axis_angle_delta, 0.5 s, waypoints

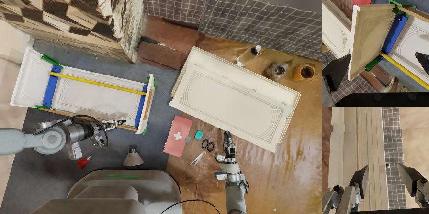R 248 -538 159, 100 9 0, 0 0 100, 50. L 305 12 311, 19 -56 -81, -12 80 -59, 101. Camera 303 -199 1137, 9 2 -100, 0 -100 -2

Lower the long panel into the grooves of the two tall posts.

right position: 3.0 0.2 0.1; rotation: -0.40 -0.87 -0.29 0.2; gripper: 5.0
left position: 0.0 0.0 0.0; rotation: -0.81 0.55 -0.18 0.1; gripper: 10.1
